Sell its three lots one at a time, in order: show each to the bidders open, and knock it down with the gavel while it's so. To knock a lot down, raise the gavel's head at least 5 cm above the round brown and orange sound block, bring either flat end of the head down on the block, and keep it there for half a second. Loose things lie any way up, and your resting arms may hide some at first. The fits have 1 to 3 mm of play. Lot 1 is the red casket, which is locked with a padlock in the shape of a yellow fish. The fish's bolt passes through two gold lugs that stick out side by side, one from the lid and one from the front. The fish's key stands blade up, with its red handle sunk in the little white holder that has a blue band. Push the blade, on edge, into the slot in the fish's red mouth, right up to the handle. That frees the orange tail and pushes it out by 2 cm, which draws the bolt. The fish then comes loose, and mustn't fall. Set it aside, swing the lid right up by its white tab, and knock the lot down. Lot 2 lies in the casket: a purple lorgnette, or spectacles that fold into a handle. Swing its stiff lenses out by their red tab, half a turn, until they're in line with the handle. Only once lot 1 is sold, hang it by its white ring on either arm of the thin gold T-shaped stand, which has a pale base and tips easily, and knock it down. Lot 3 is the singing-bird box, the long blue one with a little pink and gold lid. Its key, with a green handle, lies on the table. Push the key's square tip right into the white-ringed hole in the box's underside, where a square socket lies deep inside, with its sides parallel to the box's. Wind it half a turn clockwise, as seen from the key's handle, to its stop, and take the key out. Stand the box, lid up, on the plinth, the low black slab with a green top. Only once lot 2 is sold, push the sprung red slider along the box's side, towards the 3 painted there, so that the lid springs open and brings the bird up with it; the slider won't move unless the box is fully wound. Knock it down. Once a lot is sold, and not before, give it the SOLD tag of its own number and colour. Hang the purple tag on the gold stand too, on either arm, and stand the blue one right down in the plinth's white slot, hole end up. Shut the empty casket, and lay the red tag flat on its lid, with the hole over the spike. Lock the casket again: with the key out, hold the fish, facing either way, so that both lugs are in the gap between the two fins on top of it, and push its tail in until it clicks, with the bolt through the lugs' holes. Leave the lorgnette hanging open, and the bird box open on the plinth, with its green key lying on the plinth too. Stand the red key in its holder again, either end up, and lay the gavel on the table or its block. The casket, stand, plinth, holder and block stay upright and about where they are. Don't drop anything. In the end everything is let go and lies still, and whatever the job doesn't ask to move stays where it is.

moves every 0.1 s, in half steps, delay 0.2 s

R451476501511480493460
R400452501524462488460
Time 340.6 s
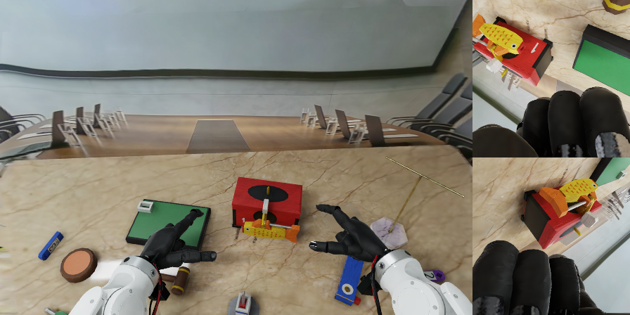C545 R547667343407529522472482406097e596637224 L479672341585550514476514596103e423639223

R373434501529450485460
R372436497531448483472
R379442485534446480483
R383450472534446478500
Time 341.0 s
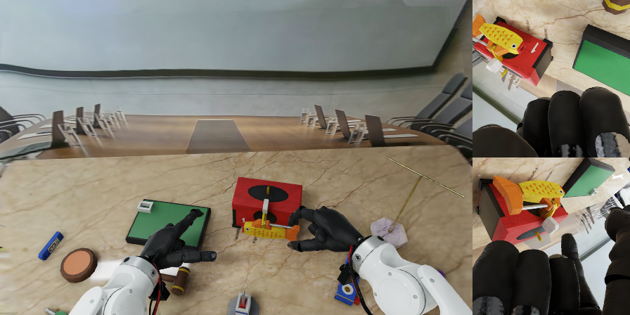C545 R522656341408540495507504400026e598638235 L479672341585550514476514596103e423639223

R401466464533446474500
R413476461532446472500
R433494458532448468500
R444504455533450466500
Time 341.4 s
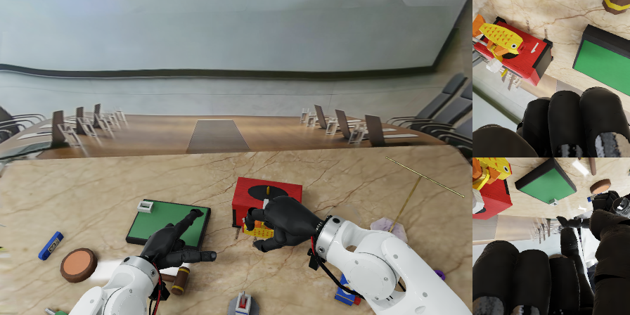C545 R504651335422557476542519411025e598638247 L479672341585550514476514596103e423639223

R466522459532452462500
R481530461530452460500
R503540469529456458500
R517546476531458456500
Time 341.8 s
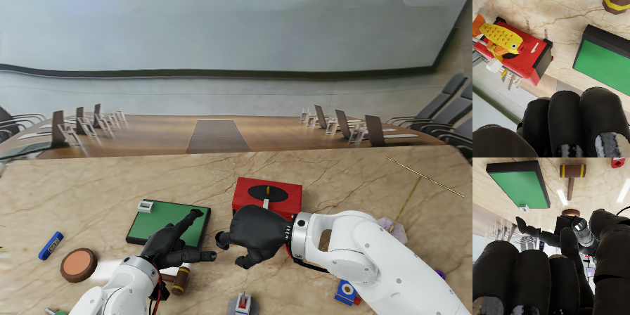C545 R497655326451581468575520437025e599636259 L479672341585550514476514596103e423639223

R535554482528458454500
R544556486528460454500
R530536495516478472500e517472531
R505508497504494493500e513482520
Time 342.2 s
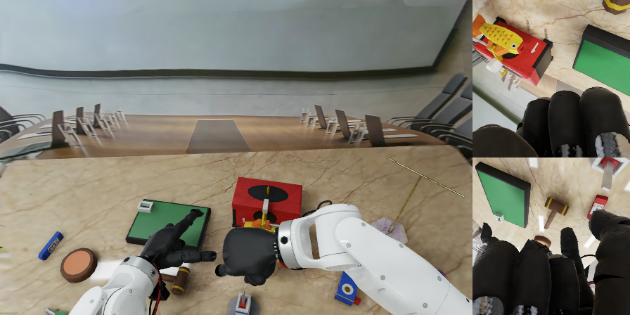C545 R503666321491597479594501467025e601631267 L479672341585550514476514596103e423639223

R501498504
hold
hold
hold
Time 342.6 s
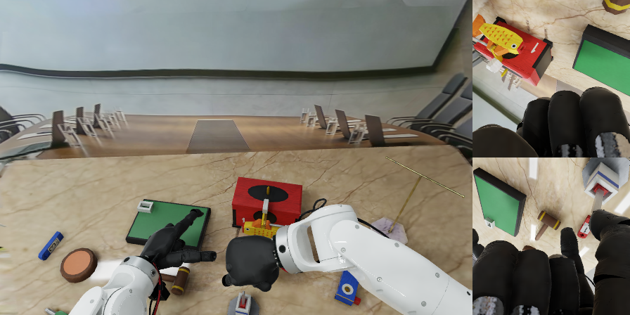C545 R504667321493598480595501469025e602629269 L479672341585550514476514596103e423639223

R497518495496492501500
R495536487492486502500
R498532490494492501500
R498526492494494501500e511478522
R496526491494492501500e514474525
R503528495496494499500
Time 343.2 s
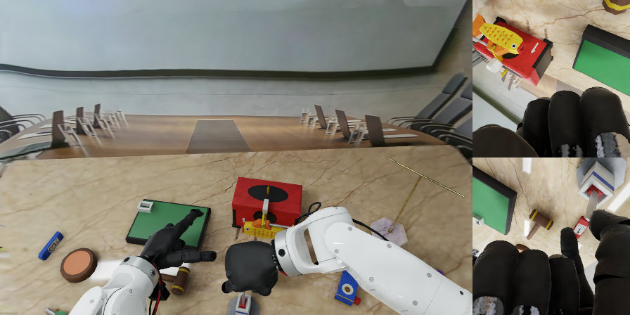C545 R502673318492597475597501475025e602628270 L479672341585550514476514596103e423639223

R501522494496496501500
R501518494
R498516492496498501500e506484517
R498516490e508480519
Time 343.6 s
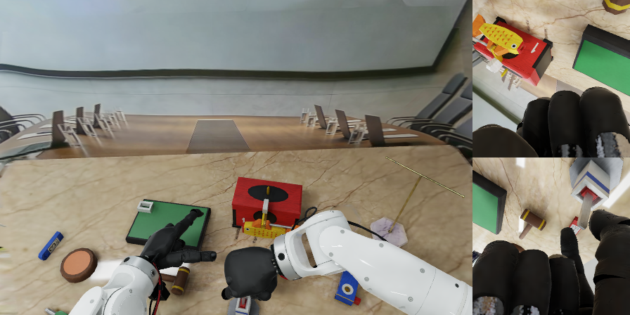C545 R502677317492596473598502478025e604626273 L479672341585550514476514596103e423639223

R503518497498498499500
R501516496
R500508498
hold
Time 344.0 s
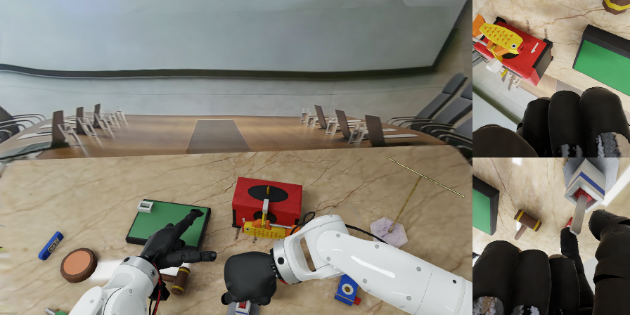C545 R502679317492595471598501479025e604624275 L479672341585550514476514596103e423639223

hold
hold
R500502498498500500476 L503478485508506482460
R500502498498500500476 L506456472518512461460
L500458465518512455460
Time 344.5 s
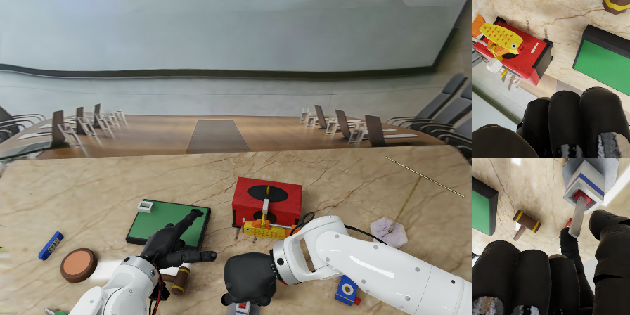C545 R502679316492595471598501479003e604624275 L481669340589545513479513597079e423639222

Re505488511 L500460463516512455473
Re506484515 L500458465517512457485
L501456467519512457500
R503468503 L500478482510506473500
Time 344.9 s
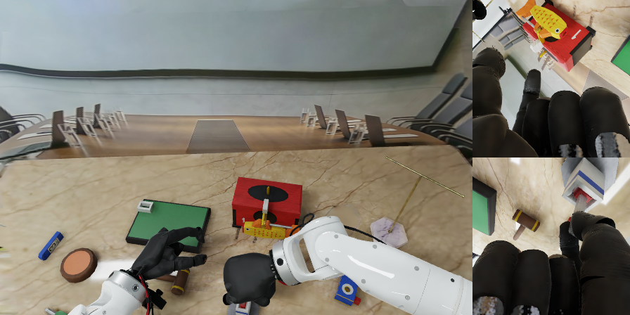C545 R502679316492595470598502479002e605623276 L482657332600507506494502600032e423638218

R503434503 L499500494501500494500
R497402507500502502500
R497392505
R499418515490520517500e529466501
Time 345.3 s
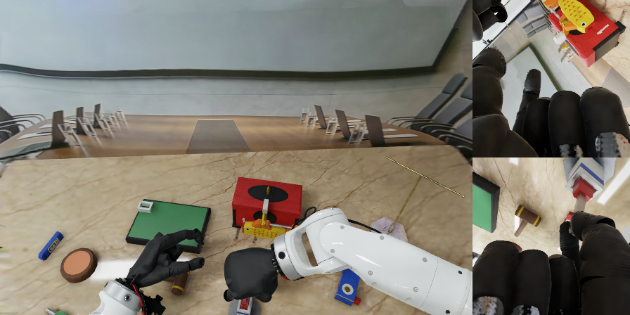C545 R503667316492595468598501478002e608620276 L482655330600500504496500600032e424638217

R501450522479538532500e537480475
R510478524471546534500
R506484517469546534500
R506486517469546534500
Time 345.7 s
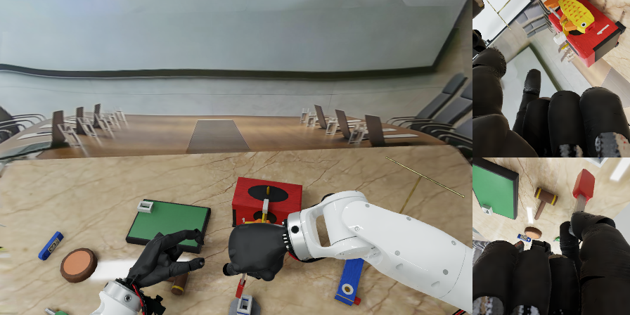C545 R502656320468586461589514457002e612617274 L482655330600500505495500600032e424638217

R506486517469544536500
R506488517469544536500
R506488517467544534500
R506486515467544534500
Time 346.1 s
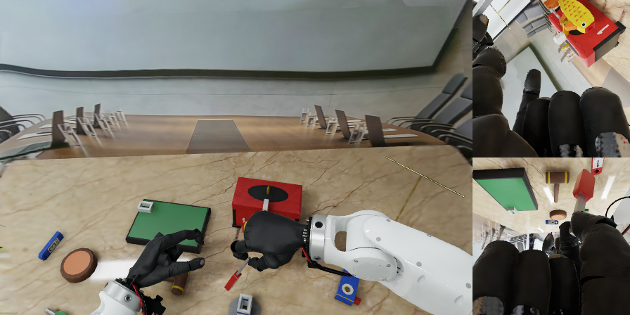C545 R503653325435565461565521427002e616618265 L482655330600500505495500600032e424638217

R506486515469546534500
R506488515469546534500
R503488514467544534500
R502486516467544536500
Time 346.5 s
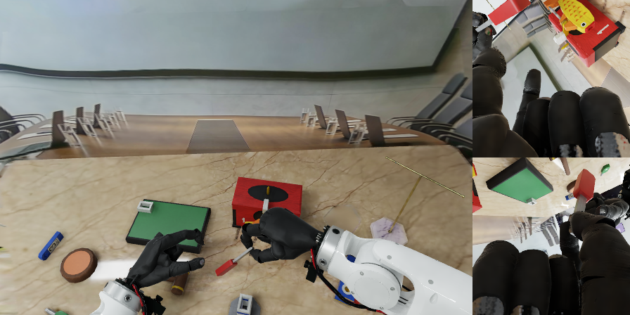C545 R505649329411537475533515407002e616621256 L482655330600500505495500600032e424638217

R502484516469544536500e475538455
R499494506482526519500e483526469
R497500497493506506500
hold
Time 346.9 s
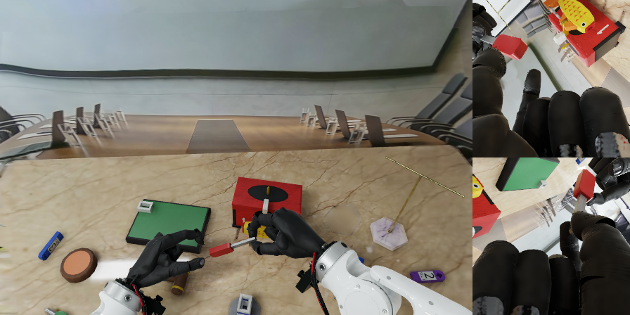C545 R505646332401513496505501400002e614625249 L482655330600500505495500600032e424638217

hold
hold
hold
hold
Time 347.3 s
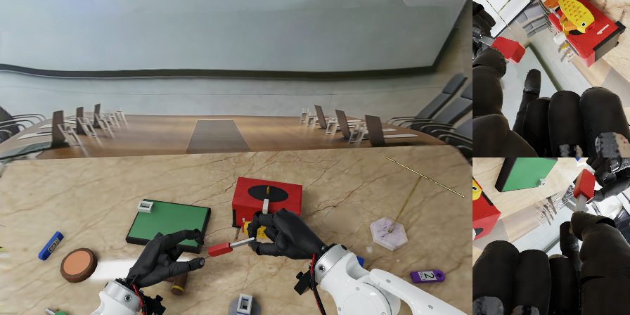C545 R505646332401513495505501400002e613626248 L482655330600500505495500600032e424638217

hold
hold
hold
hold
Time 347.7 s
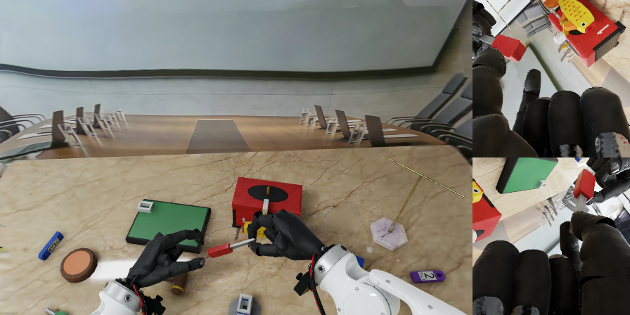C545 R505646332401513495505500400002e614626249 L482655330600500505495500600032e424638217

L519496502
L535490502
L533488501
L527490500
L525492500
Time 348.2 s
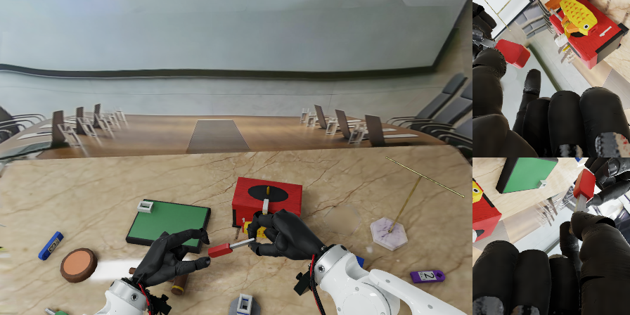C545 R505646332401513495505500400002e614626249 L487655330600501505495500600032e426639217

L527490500
L519492502
L516494500
L516496500
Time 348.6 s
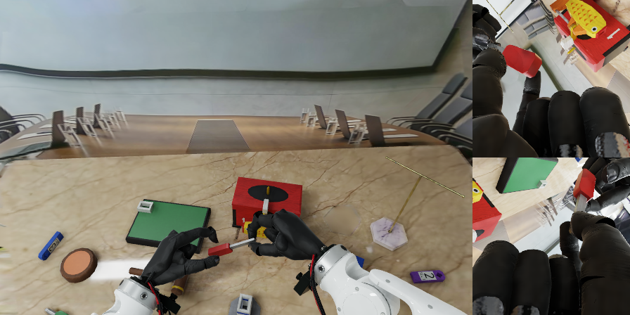C545 R505646332401513495505500400002e614626249 L490654330600501505495500600032e427640217

L519496502
L517494502
L515494501
L508496500
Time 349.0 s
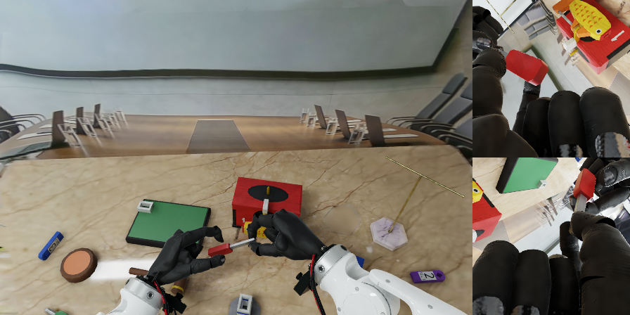C545 R505646332401513495505500400002e614626249 L493653331600501505495500600032e428640217

L504498501
L502498501
hold
hold
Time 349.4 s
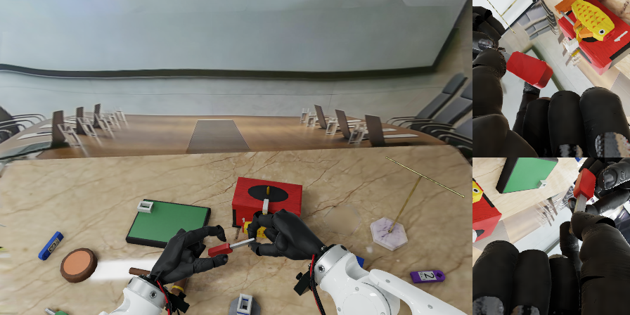C545 R505646332401513495505500400002e614626249 L494653331600500505495500600032e429641217

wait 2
L502500500500500498467
L502500500500500498467
L500500500500500498495
L500500500500500500495
L500500500500500500495
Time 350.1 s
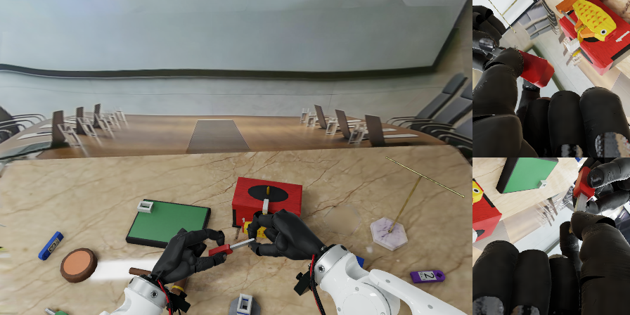C545 R505646332401513495505500400002e614626249 L494653331600500505495500600009e429641217

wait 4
R500500500500500500528
R500500500500500500528
R500500500500500500518
hold
hold
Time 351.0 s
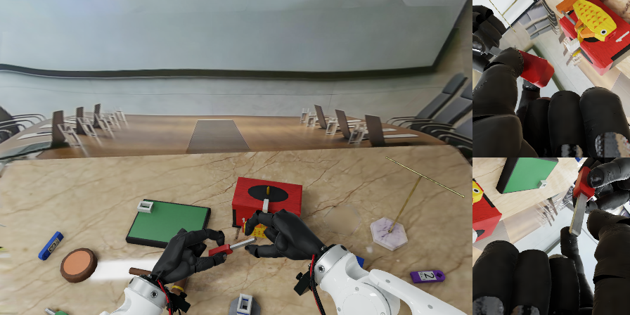C545 R505646332401513495505500400025e614625249 L494653331600500505495500600009e429641217

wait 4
R541502507499504496500
R581504512500506492500
R577542529500516475500 L475530526500504508495
R548578540497524462500 L450562551502508516495
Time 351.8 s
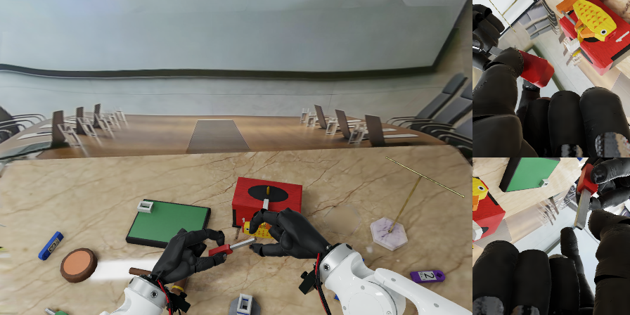C545 R515648334402519499501501400025e616624248 L494654331600500504496500600009e428641221

R532592542494528458500 L447578582502512526495
R529588547496528458500 L461582597501514533495
R515550527498514476500 L471578605503516532495
R502514508499502494500 L474578607503514530495
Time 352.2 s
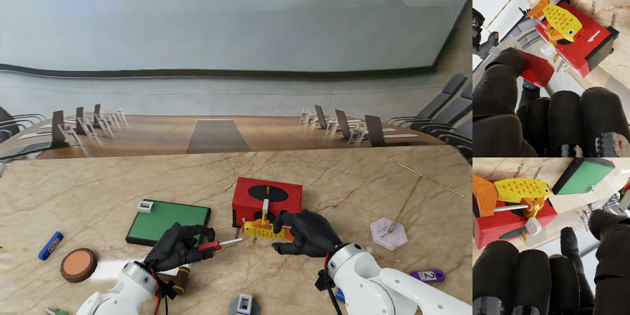C545 R522663342412544515483501401025e616623249 L486667344599516496504499600009e427642235

L474578607503514530495
Re496506493 L474576607503514530495
Re496506493 L499548574503508520495
R501506498 L526520541502504510495
